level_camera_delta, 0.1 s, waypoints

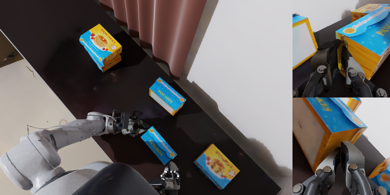R 108 1265 55, 2 1 100, 87 -50 -1, 0. L 6 1249 208, 99 -7 -8, -8 7 -99, 0. Camera 1344, 0 96 27, 100 0 0

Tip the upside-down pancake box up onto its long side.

R509501488500499500500 L489501509500500501500
